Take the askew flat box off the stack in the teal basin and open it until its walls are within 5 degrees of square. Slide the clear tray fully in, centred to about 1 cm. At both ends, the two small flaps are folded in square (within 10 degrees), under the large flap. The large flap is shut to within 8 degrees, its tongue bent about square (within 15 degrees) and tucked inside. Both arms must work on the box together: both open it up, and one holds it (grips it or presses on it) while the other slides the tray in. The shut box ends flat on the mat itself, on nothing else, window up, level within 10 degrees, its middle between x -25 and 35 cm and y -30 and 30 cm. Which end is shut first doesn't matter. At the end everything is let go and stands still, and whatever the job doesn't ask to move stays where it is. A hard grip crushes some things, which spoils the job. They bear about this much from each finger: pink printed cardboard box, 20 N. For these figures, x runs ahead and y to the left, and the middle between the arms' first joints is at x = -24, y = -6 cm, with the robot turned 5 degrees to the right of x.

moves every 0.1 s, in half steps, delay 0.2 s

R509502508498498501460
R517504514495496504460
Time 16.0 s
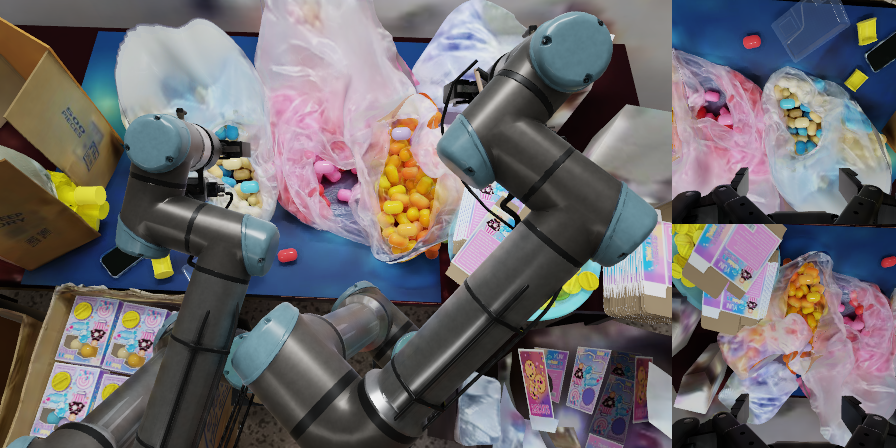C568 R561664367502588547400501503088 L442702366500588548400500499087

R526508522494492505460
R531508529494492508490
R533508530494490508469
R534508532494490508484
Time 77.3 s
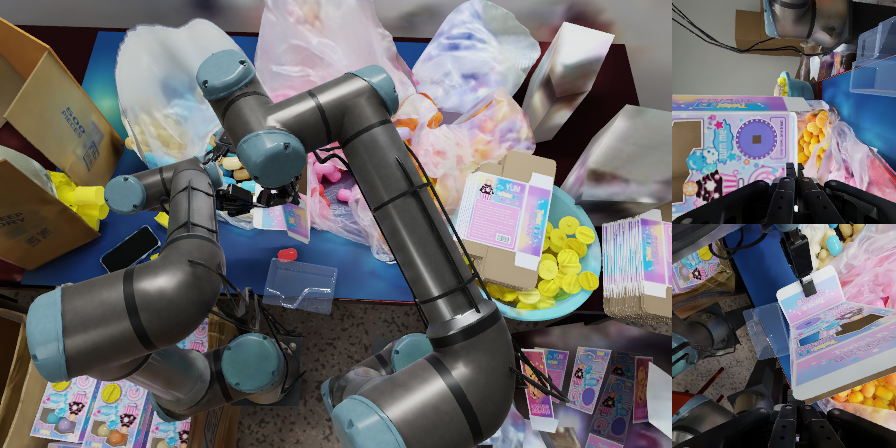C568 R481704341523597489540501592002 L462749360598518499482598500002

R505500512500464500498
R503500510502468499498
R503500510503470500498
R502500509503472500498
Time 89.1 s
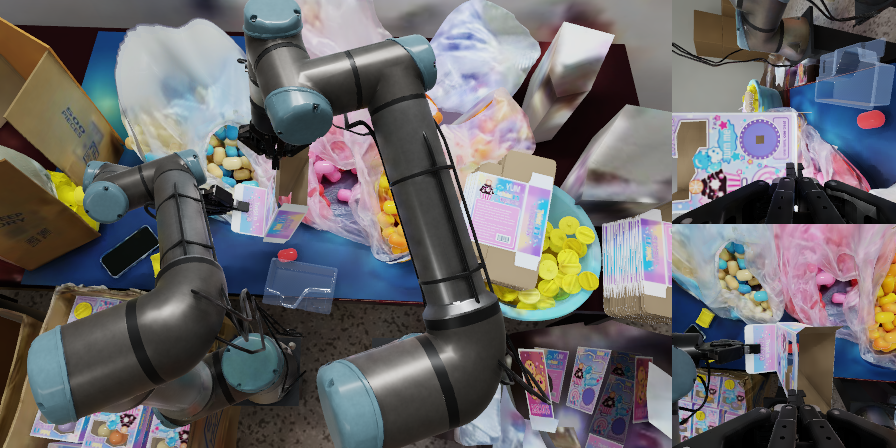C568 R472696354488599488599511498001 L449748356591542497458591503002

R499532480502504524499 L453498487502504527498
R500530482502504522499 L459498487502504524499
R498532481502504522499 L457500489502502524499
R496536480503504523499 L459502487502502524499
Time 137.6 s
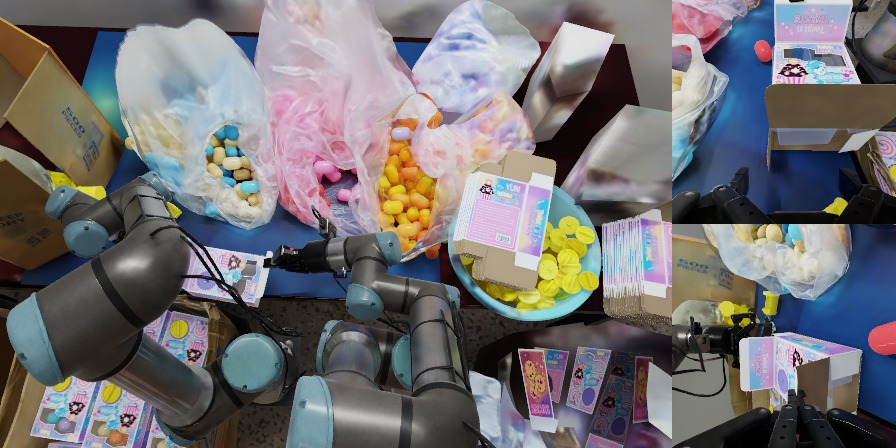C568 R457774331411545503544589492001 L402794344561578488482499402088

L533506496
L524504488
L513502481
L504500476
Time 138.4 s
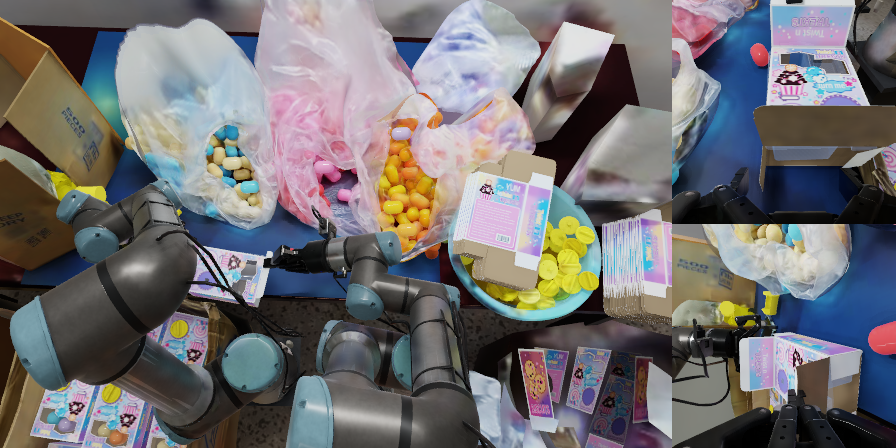C568 R457774331411545503544589492001 L407795341561578488482499402088

L495498478
L496498480
L496498483
L496498485
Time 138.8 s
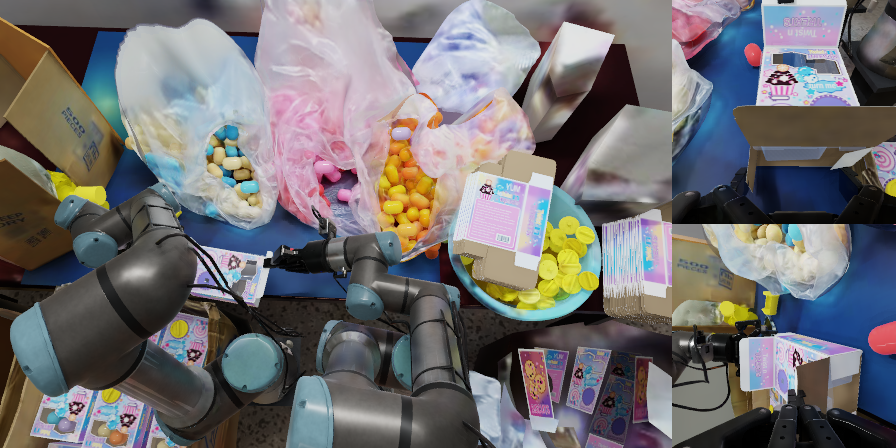C568 R457774331411545503544589492001 L406795338561578488482499402088

L497500487503500500476
L498500488503500500476
L498500488501500502476
L500498490
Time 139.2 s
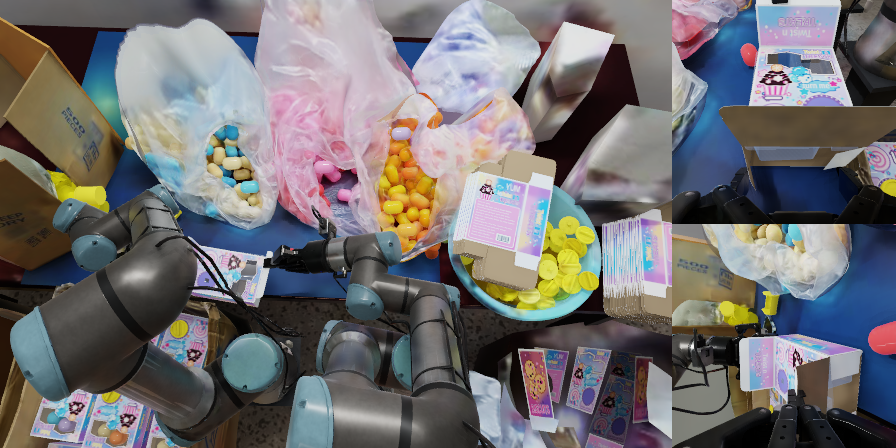C568 R457774331411545503544589492001 L406795336561578489482499402082

L500498490500500500488
L499498493
L501498494
L505498496
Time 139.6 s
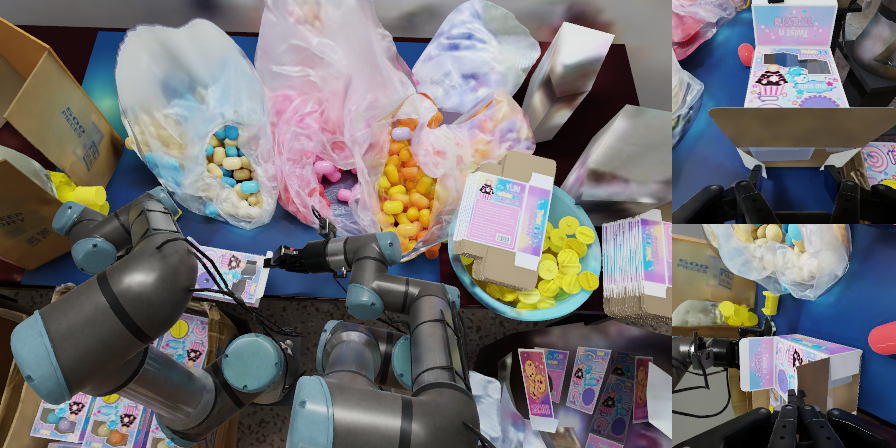C568 R457774331411545503544589492001 L406795335561579489482499402064

L506498498
L506500498
L507500499
L507500499
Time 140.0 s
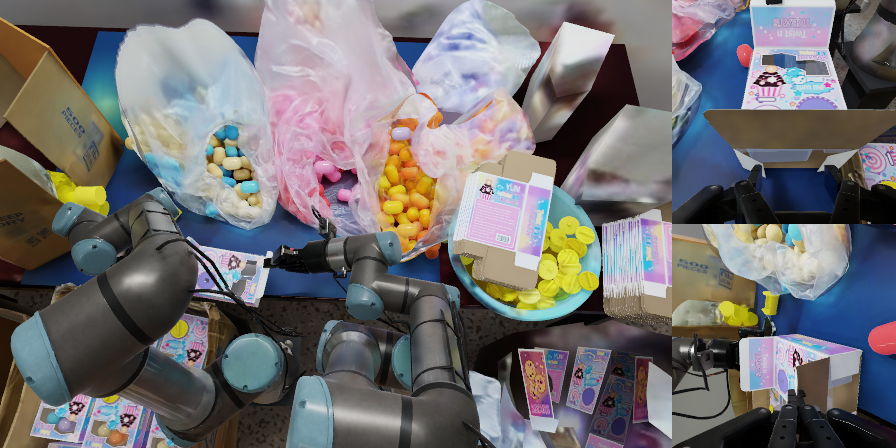C568 R457774331411545503544589492001 L407795335561578489482499402064

L507500499
L508498501
L508498501
L507498502
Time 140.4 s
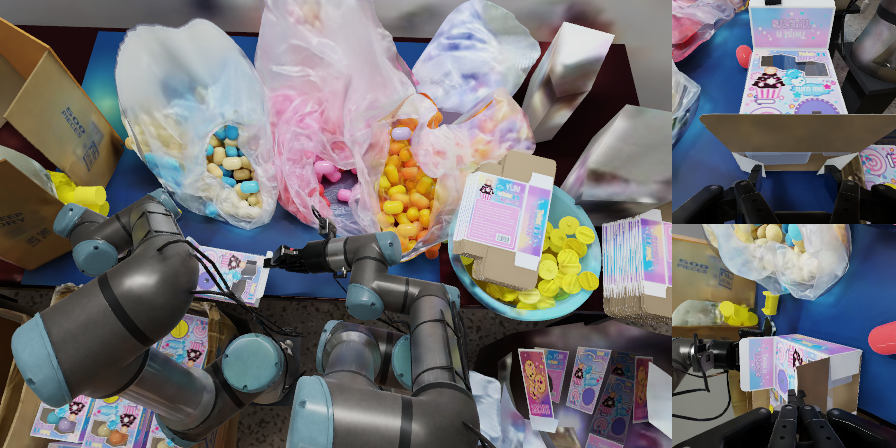C568 R457774331411545503544589492001 L407795334561578489482499402064

L504500502
hold
hold
hold
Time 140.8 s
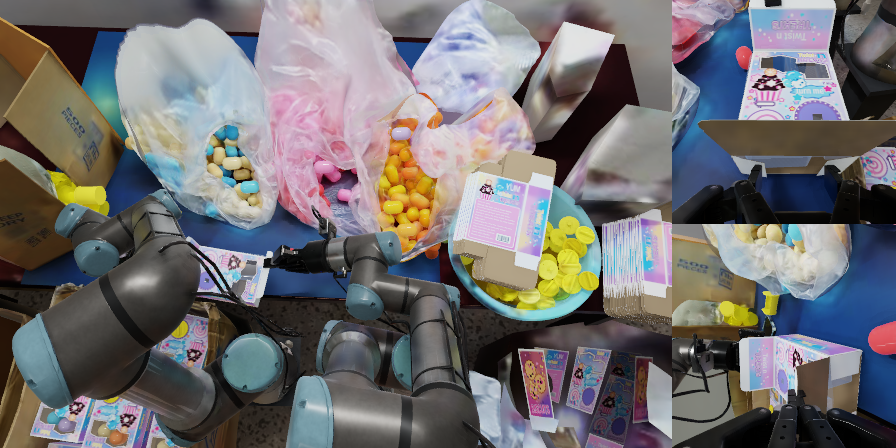C568 R457774331411545503544589492001 L408795335561578489482500402064

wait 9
L488498502504506502470
L477496503505510503470
L465494505508516504470
L457494507509518505490
L452494508509518505482
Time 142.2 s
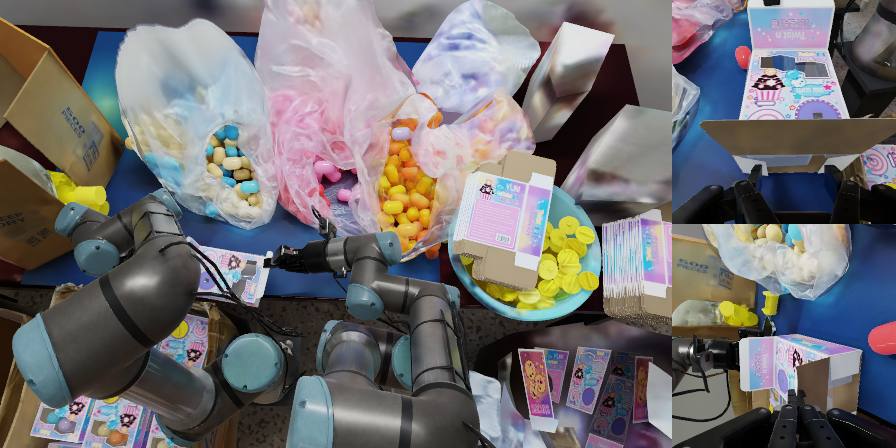C568 R457774331411545503544589492001 L407795335560579488480501402053

L454496507509518505500
L457488507514522507500
L458482506516528507500
L461476506518532509500
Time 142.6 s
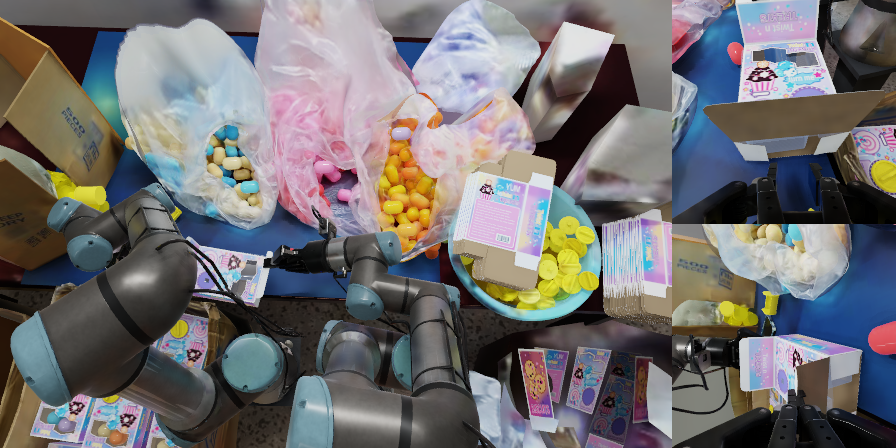C568 R457774331411545503544589492001 L401794336557581487472504404034

L467468504520536509500
L473462504522540511500
L477464503522538511500
L481460505522540511500
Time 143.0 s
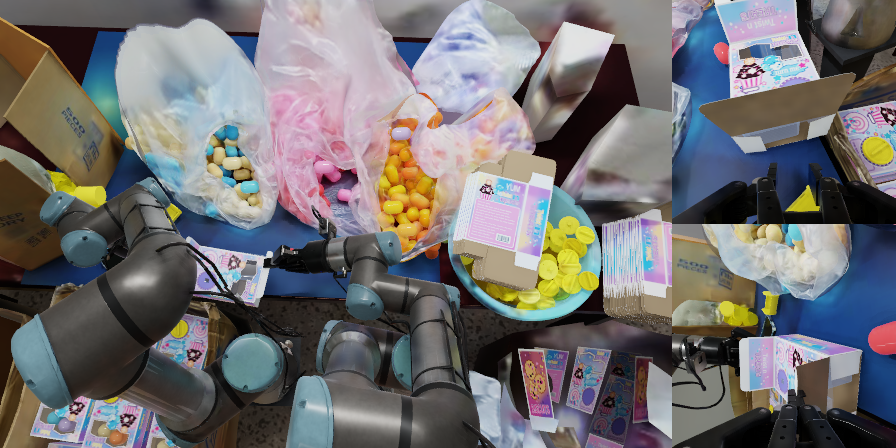C568 R457774331411545503544589492001 L397791336553584486459510409034

L483460504523540512500
L484462503520536512500
L485460504522540511500
L487458503523542512500
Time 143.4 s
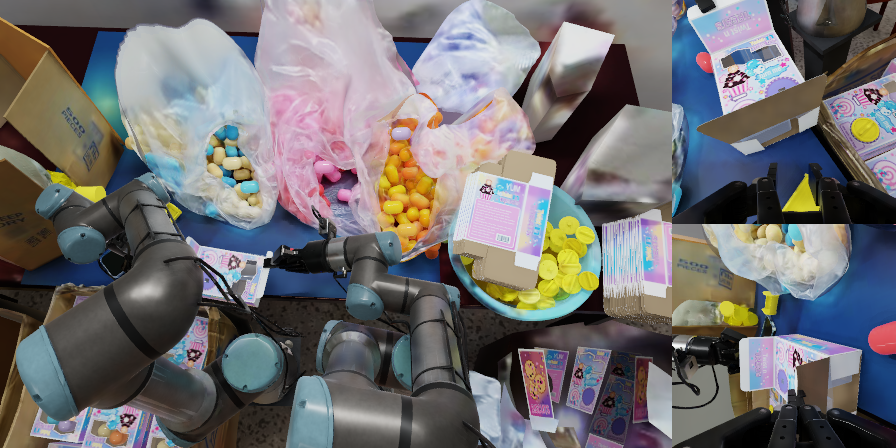C568 R457774331411545503544589492001 L395787337546587486445516418034

L490464503519536510500
L491460502523540512500
L496460501526544512500
L497468500520536509500
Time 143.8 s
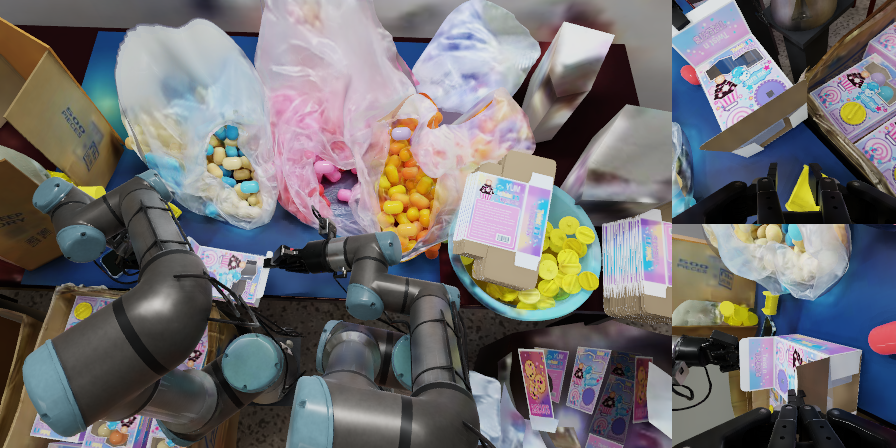C568 R457774331411545503544589492001 L393782337540591487432520430034

L502468499522540511500
L506466498523544512500
L513466497527548514500
L517464496528552516500
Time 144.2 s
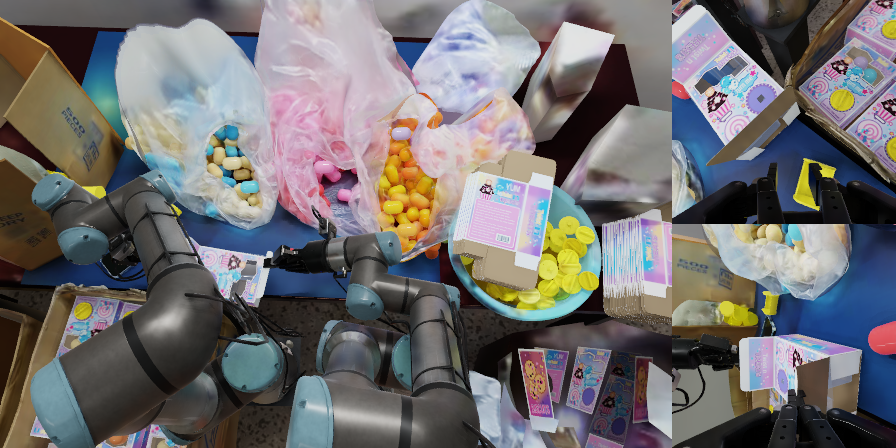C568 R457774331411545503544589492001 L393778337534593490420523444034

L526466494530554514500
L531468493530554514500
L526476494523544512500
L526480494520540512500
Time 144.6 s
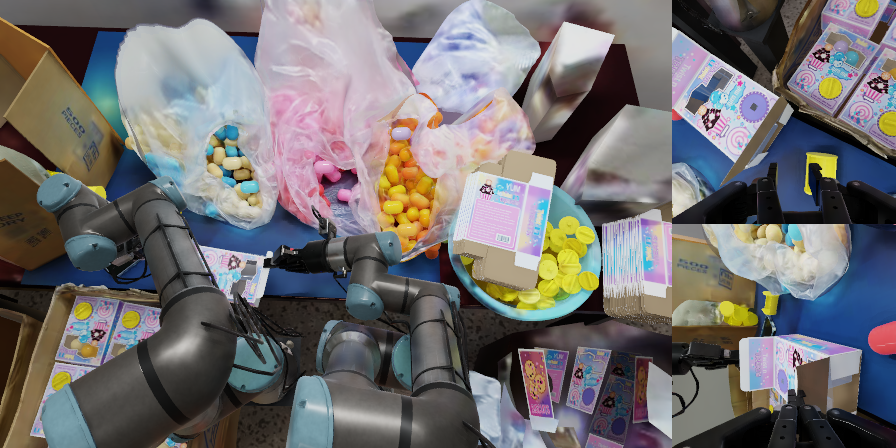C568 R457774331411545503544589492001 L395773337526596495409523465034

L526484494519534510500
L526488494518532509500
L525490495516528507500
L525490495514526507500
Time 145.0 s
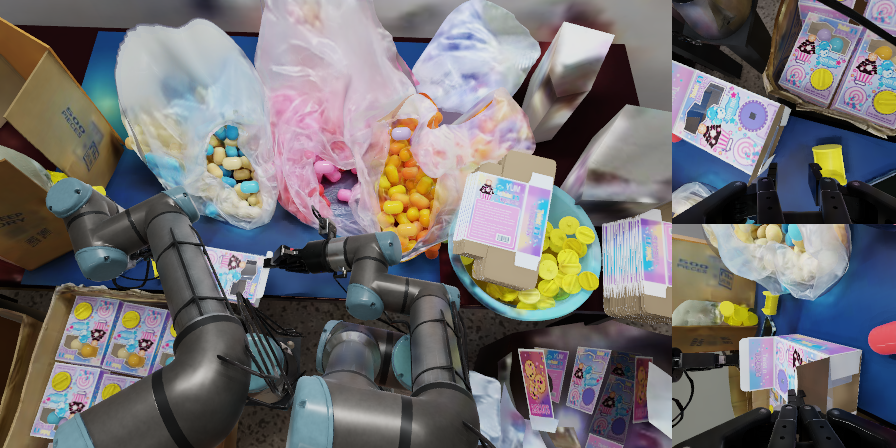C568 R457774331411545503544589492001 L399771336521598499404521483034

L523490497514524507500
L520492496511522507500
L520492496511520507500
L517494496509518505500
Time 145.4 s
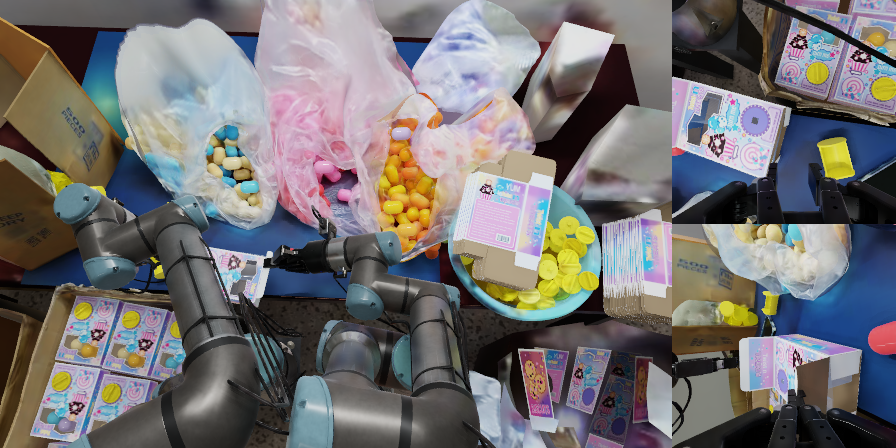C568 R457774331411545503544589492001 L401769335519598503402519494034

L516494497509518505500
L513494497508514504500
L512496498508514504500
L510496497505512503500
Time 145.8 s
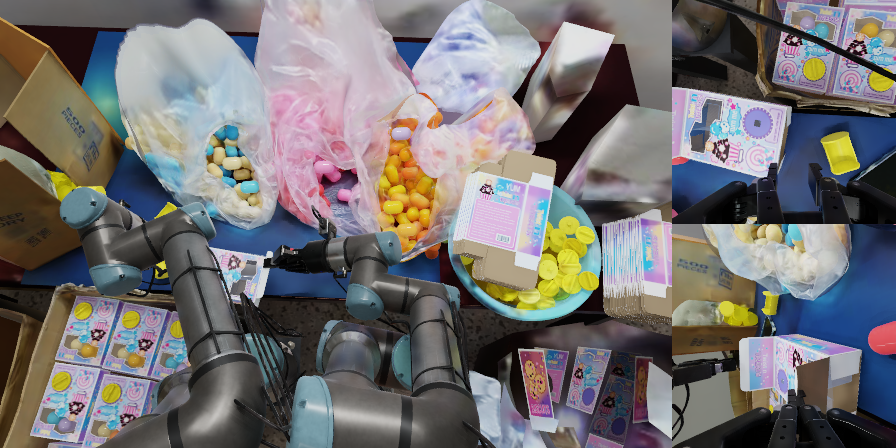C568 R457774331411545503544589492001 L403769335517598506401517502034

L510496497505512503500
L509496498505510503500
L509496498505510503500
L509498498504508502500
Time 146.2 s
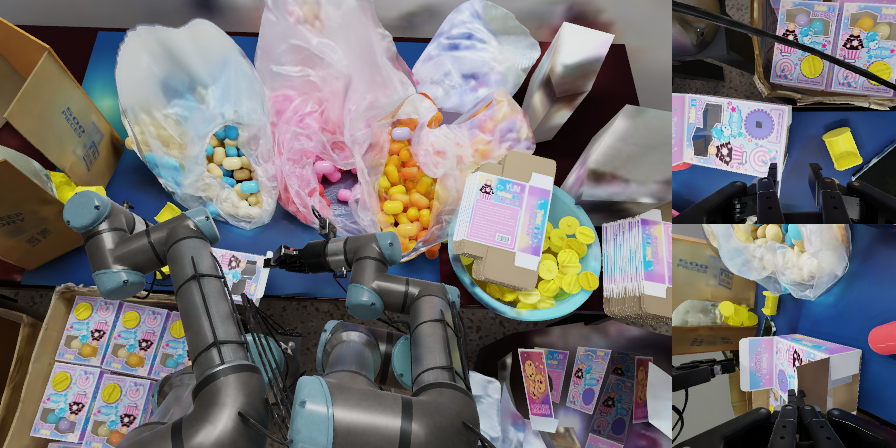C568 R457774331411545503544589492001 L405768335516598507401515507034

L509498498504508502500
L509498498504508502500
L507498499504508502500
L507498499504508502500
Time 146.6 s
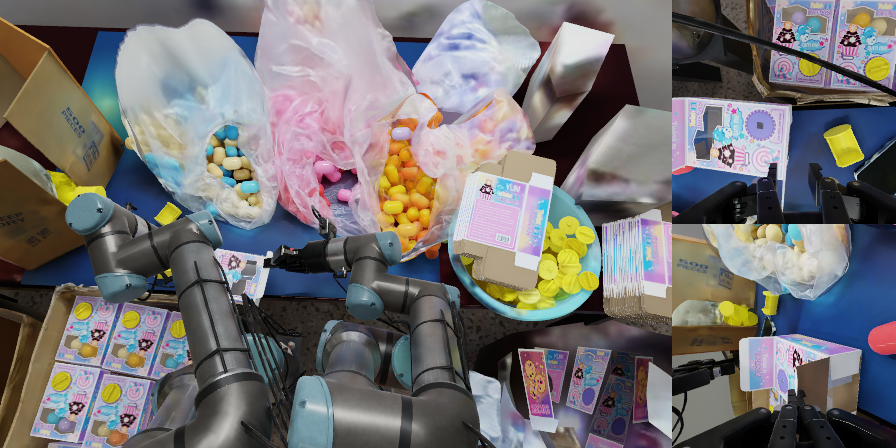C568 R457774331411545503544589492001 L406768334515598509402514511034

L507498499504508502500
L507498499504508502500
L509498498504508502500
L507498499504508502500
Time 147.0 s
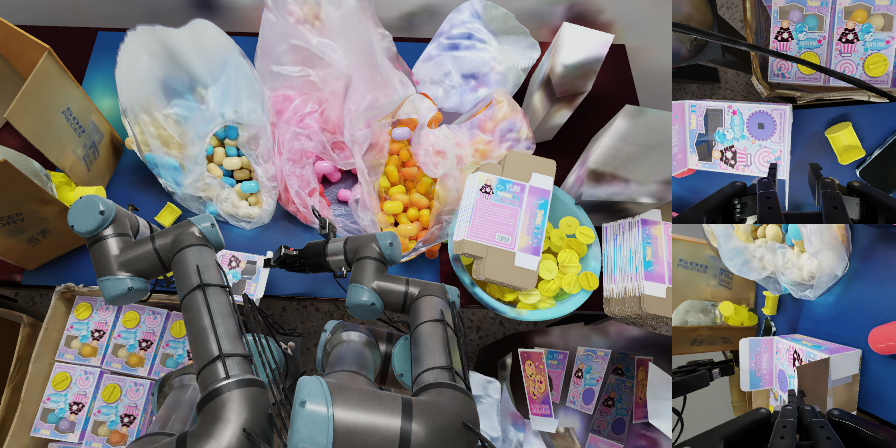C568 R457774331411545503544589492001 L406767334515598510402513514034

L507498499504506502500
L504498499
hold
hold
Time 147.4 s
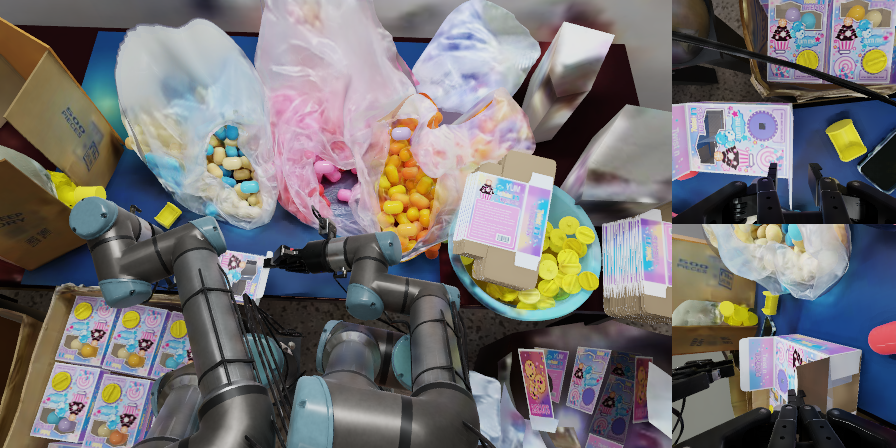C568 R457774331411545503544589492001 L407767334514598511402512517034

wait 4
L501514502
L503524503
L503526503
L504534502499500498500
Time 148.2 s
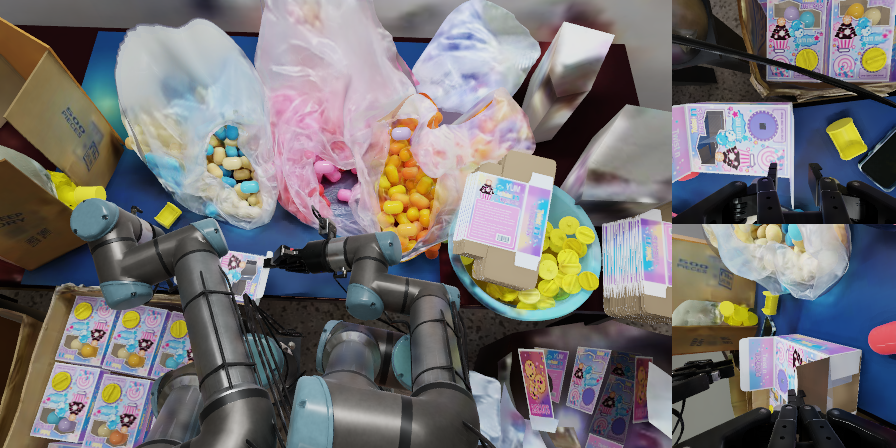C568 R457774331411545503544589492001 L407768334514598512402512518034

L504538502
L503534500499500496500
L503526500497500497467
L500516500499500498467
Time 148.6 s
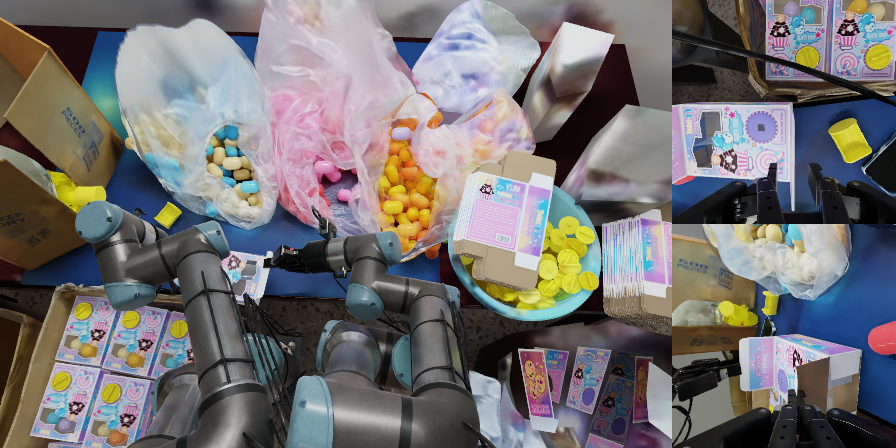C568 R457774331411545503544589492001 L408771334514598511402512518034

L500508500499500498467
L500504500
L499502498500500500478
L499502498500498500493
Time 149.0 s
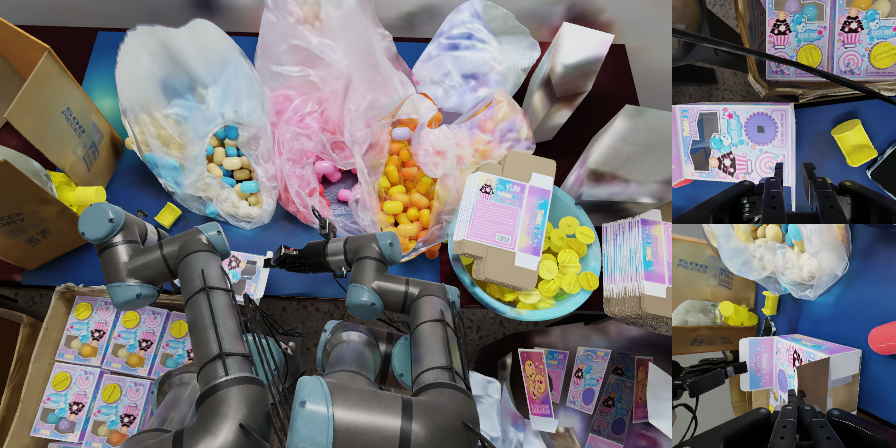C568 R457774331411545503544589492001 L408773335515598511403513519008

hold
hold
hold
hold
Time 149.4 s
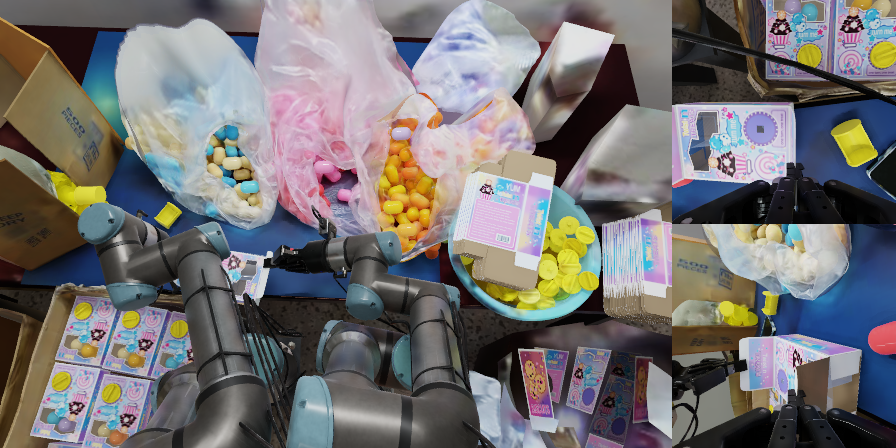C568 R457774331411545503544589492001 L408773335515598511403513518001

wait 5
L500500500497500484499
L498500501494500471499
L496500501493502457499
R501502502 L496500501491502448499
